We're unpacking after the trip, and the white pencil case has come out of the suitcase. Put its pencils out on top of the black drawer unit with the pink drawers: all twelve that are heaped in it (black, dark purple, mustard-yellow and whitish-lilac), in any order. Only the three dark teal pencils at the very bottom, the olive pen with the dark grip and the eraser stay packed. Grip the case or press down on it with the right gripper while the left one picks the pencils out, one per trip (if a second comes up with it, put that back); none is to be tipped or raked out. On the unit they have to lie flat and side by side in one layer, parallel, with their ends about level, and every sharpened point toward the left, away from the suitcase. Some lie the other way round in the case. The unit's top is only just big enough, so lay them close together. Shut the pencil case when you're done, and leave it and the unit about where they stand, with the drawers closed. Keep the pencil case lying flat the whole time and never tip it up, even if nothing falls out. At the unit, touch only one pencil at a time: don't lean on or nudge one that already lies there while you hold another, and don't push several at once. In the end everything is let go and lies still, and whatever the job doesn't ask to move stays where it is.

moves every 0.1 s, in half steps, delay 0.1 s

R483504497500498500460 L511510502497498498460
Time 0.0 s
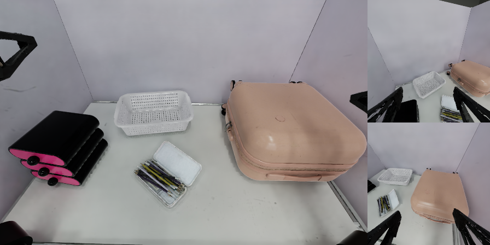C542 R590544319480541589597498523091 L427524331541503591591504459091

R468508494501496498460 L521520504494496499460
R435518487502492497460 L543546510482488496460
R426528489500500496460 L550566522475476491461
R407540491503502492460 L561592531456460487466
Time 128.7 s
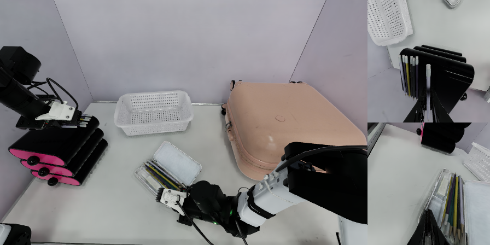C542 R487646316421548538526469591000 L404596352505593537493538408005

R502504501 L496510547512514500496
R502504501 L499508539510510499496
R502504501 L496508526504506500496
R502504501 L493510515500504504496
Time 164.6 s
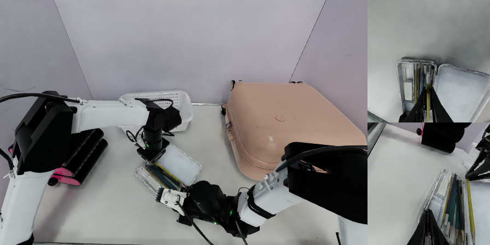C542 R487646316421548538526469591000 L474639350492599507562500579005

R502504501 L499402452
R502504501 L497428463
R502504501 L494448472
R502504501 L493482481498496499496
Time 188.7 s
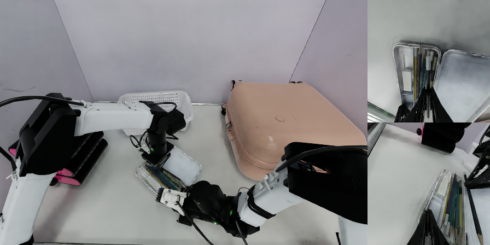C542 R487646316421548538526469591000 L480638346499600501559500581005

R502504501 L495410497
R502504501 L493436496
R502504501 L495454497
R502504501 L495484497499500502496
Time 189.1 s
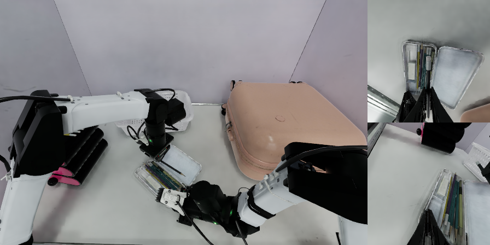C542 R487646316421548538526469591000 L479631345498600500559501581005

R502504501 L497506498498500503496
R502504501 L498506499
R502504501 L497506501
R502504501 L497506498
R502504501 L497506498
R502504501 L497506498
R502504501 L497504498
R502504501 L497504498
R502504501 L498504499
R502504501 L498504499
R502504501 L498504499
R502504501 L498504499
R502504501 L498504499
R502504501 L498504499
R502504501 L497504501
R502504501 L499504502
R502504501
R502504501
R502504501 L496490502
R502504501 L492474502501500498496
R502504501 L481444500502502497496
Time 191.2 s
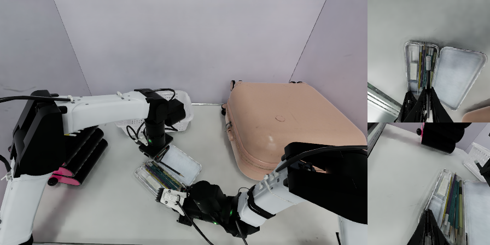C542 R487646316421548538526469591000 L479632344497600499559503581005

R502504501 L473412502504504493496
R502504501 L460376501511532490496
R502504501 L447342505517558487496
R502504501 L431330504525588487496
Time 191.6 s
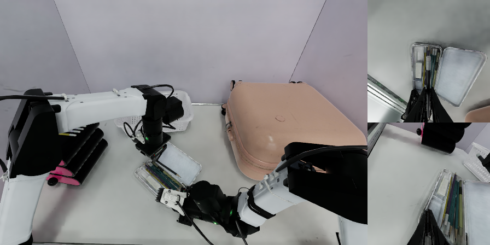C542 R487646316421548538526469591000 L475623343497600500566502575005

R502504501 L421332505529608492496
R502504501 L409352502532626501496
R502504501 L400372498533636511496
R502504501 L389394496535646520496
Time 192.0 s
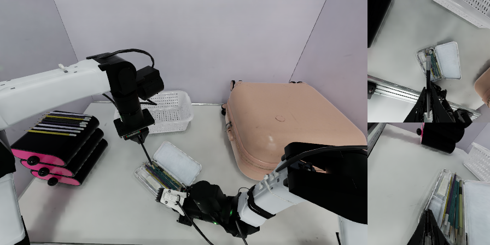C542 R487646316421548538526469591000 L465600344506599513594490533005

R502504501 L378408494538652526496
R502504501 L368426493538656533496
R502504501 L364436495542660538496
R502504501 L357452495542662545496
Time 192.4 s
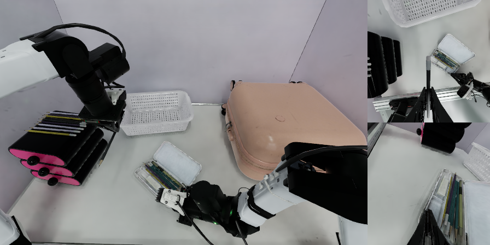C542 R487646316421548538526469591000 L447589342508597522595500469005

R502504501 L354460496545664549496
R502504501 L350468503545664552496
R502504501 L345472509547664553496
R502504501 L343484517544660554496
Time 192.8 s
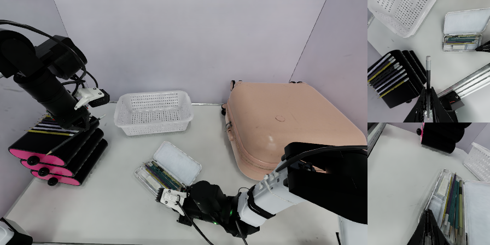C542 R487646316421548538526469591000 L426587340505595530562520424005

R502504501 L340496522543658555496
R502504501 L359520532537638547496
R502504501 L381542543532618539496
R502504501 L413552549527594529496
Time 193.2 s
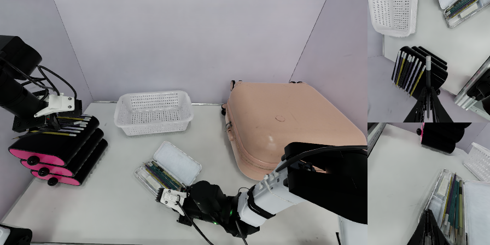C542 R487646316421548538526469591000 L404591341504594534514533407005

R502504501 L447552554524570518496
R502504501 L484528556524550508496
R502504501 L501510550523534500496
R502504501 L504498543518520497496
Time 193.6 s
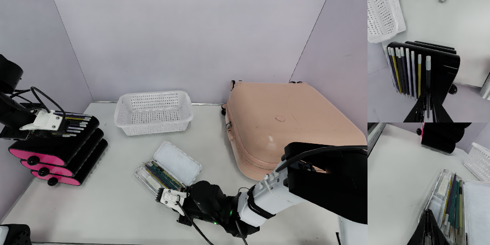C542 R487646316421548538526469591000 L399598345506593536492536407005

R502504501 L504498531515512495496
R502504501 L503498518508508498496
R502504501 L501502506503506499496
R502504501
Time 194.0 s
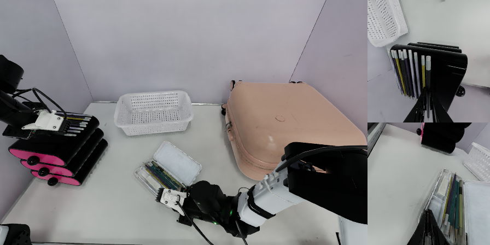C542 R487646316421548538526469591000 L398598346507593537489538408005

R502504501 L500502504
R502504501 L500502504
R502504501 L500502504
R502504501 L500500504
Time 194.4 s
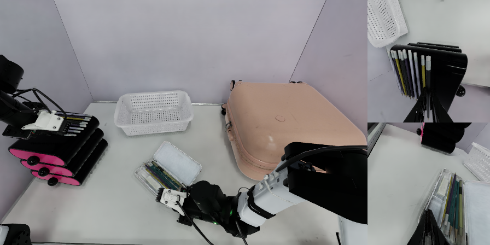C542 R487646316421548538526469591000 L398598346507593537488538408005

R502504501 L500500504
R502504501
R502504501
R502504501
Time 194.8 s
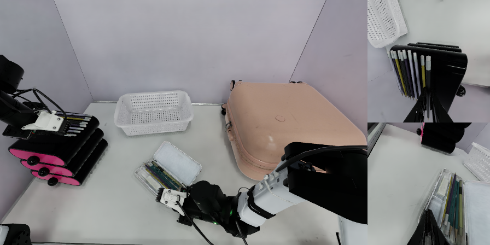C542 R487646316421548538526469591000 L398598346506593537487538408005

R502504501
R502504501 L502500504
R502504501 L505500503
R502504501 L505500503
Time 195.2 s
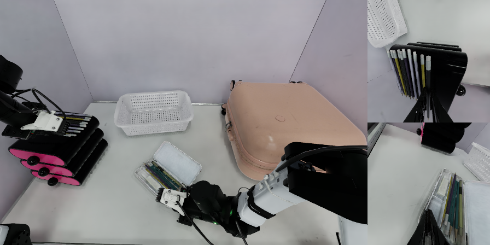C542 R487646316421548538526469591000 L398599346507593537487538408005

R502504501 L504498505
R502504501 L504498505
R502504501 L504498505
R502504501 L502504515507500497496
R502504501 L502510527510502495496
R502504501 L498516529510502495496
R502504501 L495516530510500495496
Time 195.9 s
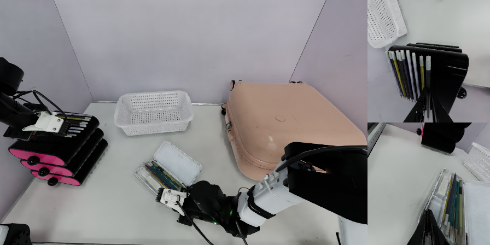C542 R487646316421548538526469591000 L398601347508592538488538408005

R502504501 L497512527509500496496
R502504501 L500506523508502498496
R502504501 L502500520508502498496
R502504501 L502496515507502500496
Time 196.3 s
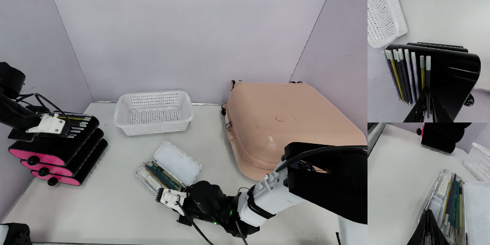C542 R487646316421548538526469591000 L397603349509592539488540409005

R502504501 L500500504502500501514
R502504501 L498502496498500503509
R502504501 L499502494498500503508
R502504501 L499502494
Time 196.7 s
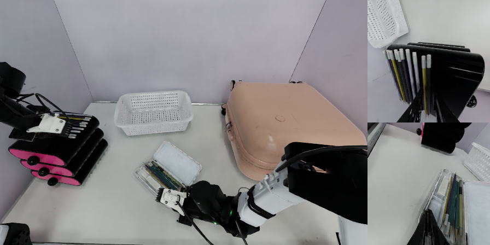C542 R487646316421548538526469591000 L397603349509592539488540409014

R502504501 L496494491
R502504501 L497486486
R502504501 L499466476
R502504501 L499444468502498504500
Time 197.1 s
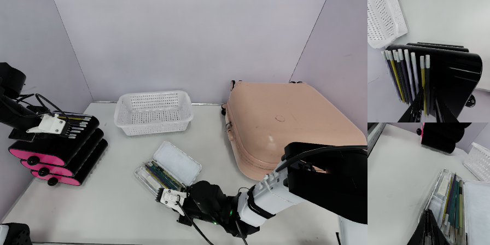C542 R487646316421548538526469591000 L397604348509592537487538409014

R502504501 L523416463502482497500
R502504501 L549396463503466492500
R502504501 L588406468496436481500
R502504501 L620428471488412471500
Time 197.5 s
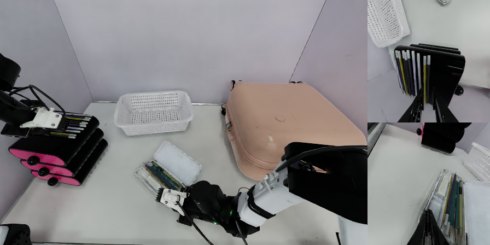C542 R487646316421548538526469591000 L404592345509592539494540408014

R502504501 L629462475480382461500
R502504501 L627482485473360457500
R502504501 L631498495471340456500
R502504501 L643500502472324454500
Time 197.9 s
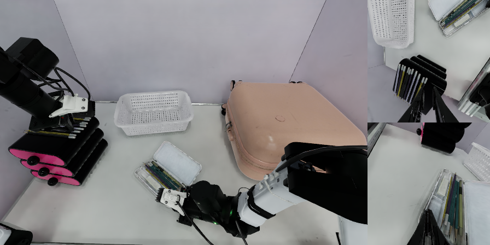C542 R487646316421548538526469591000 L423589342508595531536526410014

R502504501 L658508505474310455500
R502504501 L673518507474296455500
R502504501 L680536507474284458500
R502504501 L687552506472274461500
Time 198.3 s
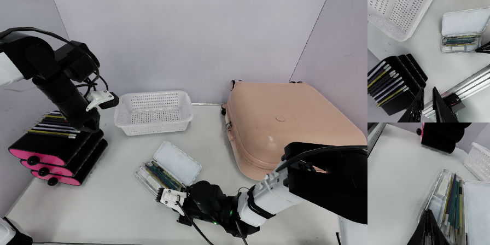C542 R487646316421548538526469591000 L440592343505597523579510440014

R502504501 L685580505474270467500
R502504501 L684602504475266472500
R502504501 L667632501478272479500
R502504501 L652656499481278486500
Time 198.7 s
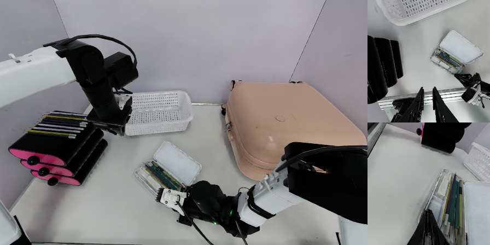C542 R487646316421548538526469591000 L456600344501599514600500497014

R502504501 L630678496485310490500
R502504501 L610692501493344493500
R502504501 L588688506499382494500
R502504501 L558672506502420497500
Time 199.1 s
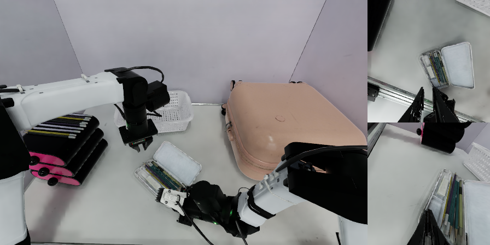C542 R487646316421548538526469591000 L469625343492600502582505557014

R502504501 L534614514508454495500
R502504501 L526566523514472492500
R502504501 L521540520513484491500
R502504501 L510534514509490496500
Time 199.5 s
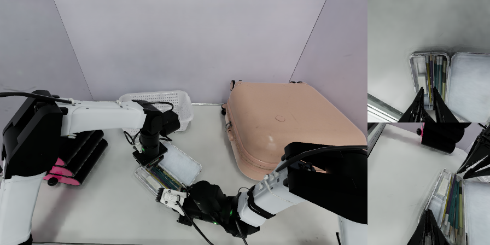C542 R487646316421548538526469591000 L473641343493600502571504570014

R502504501 L505524508504492500500
R502504501 L503512507504494500500
R502504501 L501504506503494502500
R502504501 L501500503503494502500
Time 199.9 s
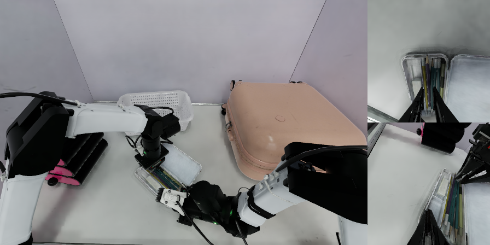C542 R487646316421548538526469591000 L474644344494600503571502571014

R502504501 L497500501503494502500
R502504501 L497500501503494502500
R502504501 L497500501502494504500
R502504501 L497500501502494504500
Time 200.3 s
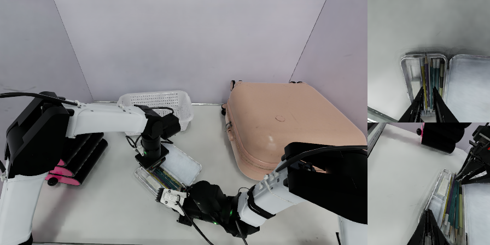C542 R487646316421548538526469591000 L474644344494600503570502571014

R502504501 L497498501502496504500
R502504501 L497498501502496504500
R502504501 L497498501502496504500
R502504501 L497498501502496504500
R502504501 L497498501502496504500
R502504501 L493508503502496504500
R502504501 L492518505
R502504501 L492524505
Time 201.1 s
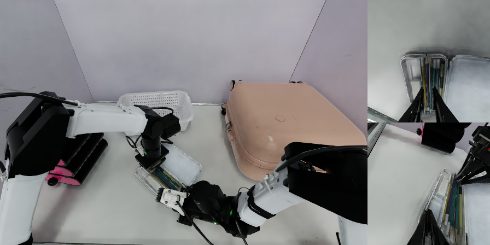C542 R487646316421548538526469591000 L474645344494600503569502572014

R502504501 L491528506
R502504501 L491522506
R502504501 L493514507
R502504501 L493508507
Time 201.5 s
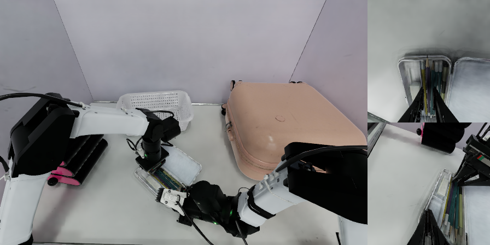C542 R487646316421548538526469591000 L474648344494600502569503572014

R502504501 L494506506
R502504501 L494506506
R502504501 L492504505
R502504501 L492504505
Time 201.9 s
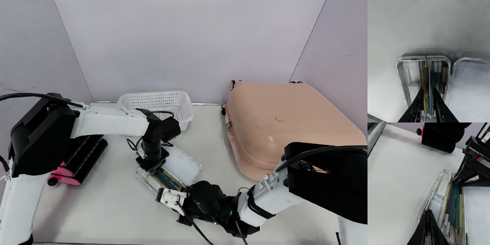C542 R487646316421548538526469591000 L474648344494600503569502572014

R502504501 L492504505
R502504501 L492504505
R502504501 L492504505
R502504501 L492504505
R502504501 L495502504
R502504501 L497502505
R502504501 L498500503
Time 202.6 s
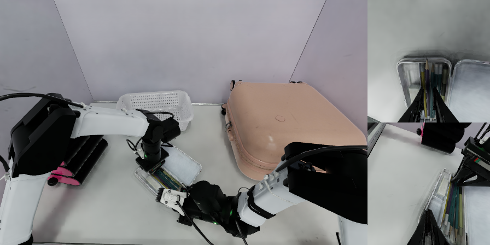C542 R487646316421548538526469591000 L473648344493600504569502572014

R502504501
R502504501
R502504501
R502504501 L499502502
R502504501
R502504501 L500502500498498499486
R502504501 L500502500498498499486
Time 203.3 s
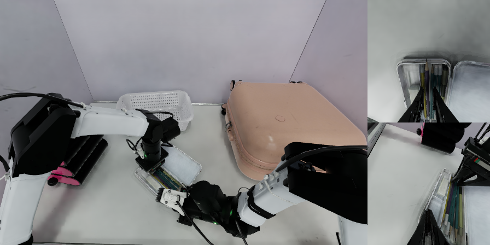C542 R487646316421548538526469591000 L473648345493600504569502572006

R502504501 L500502500498500499494
R502504501
R502504501
R502504501
R502504501
R502504501
R502504501 L505476503502500497497
R502504501 L510448506504500493497
R502504501 L510428506504500493497
R502504501 L511408505504500493497
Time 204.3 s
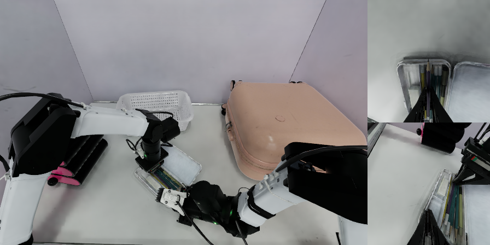C542 R487646316421548538526469591000 L473648345493600504569502573005

R502504501 L517388496504500493497
R502504501 L518374486504500493497
R502504501 L521380478504500493497
R502504501 L524390470504502493497
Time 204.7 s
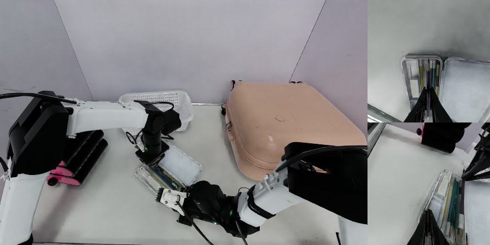C542 R487646316421548538526469591000 L474638347494600505568501574005

R502504501 L517418468503502495497
R502504501 L514438471
R502504501 L509470478501502498497
R502504501 L506490483498502499497
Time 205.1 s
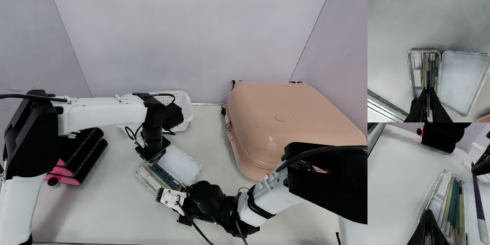C542 R487646316421548538526469591000 L475634344493600504568502574005

R502504501 L509490486
R502504501 L507490485
R502504501 L507490485
R502504501 L508490484
R502504501 L508488484
R502504501 L508488484
R502504501 L508488484
R502504501 L508488484
R502504501 L508488484
R502504501 L507488485
R502504501 L505490489
R502504501 L503490492
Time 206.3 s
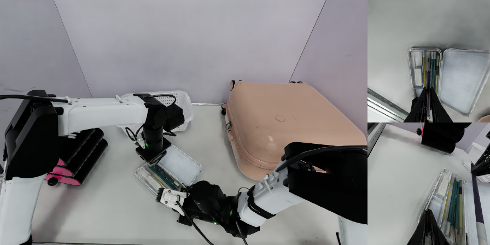C542 R487646316421548538526469591000 L476634343493600504569502573005

R502504501 L499490497
R502504501 L498490499
R502504501 L498490499
R502504501 L498490499
R502504501 L498490499
R502504501 L498490499
R502504501 L498490499
R502504501 L498490499
R502504501 L498490499
R502504501 L498490499
R502504501 L493470500
R502504501 L488450500502498497497
R502504501 L474410500506496494497
R502504501 L464370501509496489497
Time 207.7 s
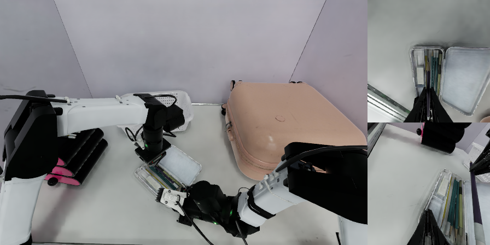C542 R487646316421548538526469591000 L475632341492600502568505573004

R502504501 L443334504517488485497
R502504501 L422316508523480482497
R502504501 L394322504525470483497
R502504501 L377336501527464484497
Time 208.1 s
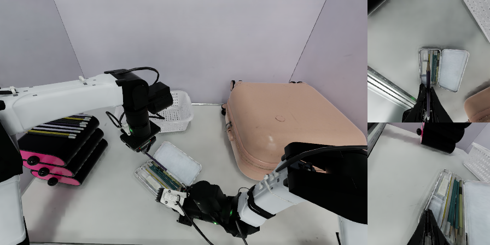C542 R487646316421548538526469591000 L466607340501599510563491577004

R502504501 L356366500527462486497
R502504501 L342392500527460486497
R502504501 L323432500525458490497
R502504501 L315458502525458490497
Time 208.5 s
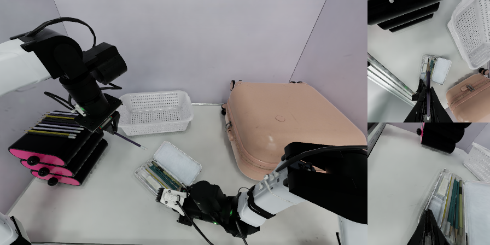C542 R487646316421548538526469591000 L444587339508597524544475586004

R502504501 L313480508524464492497
R502504501 L320486517527470491497
R502504501 L327494528525478490497
R502504501 L330502537525486490497
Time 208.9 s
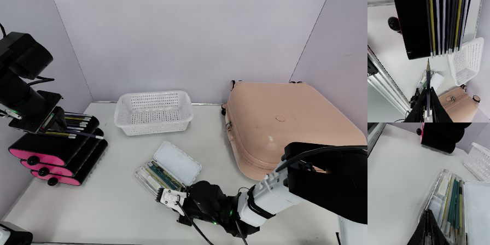C542 R487646316421548538526469591000 L412584336505594534517465592004

R502504501 L353524550520498494497
R502504501 L375540561518506495497
R502504501 L420552568515518498497
R502504501 L444556574514520500497
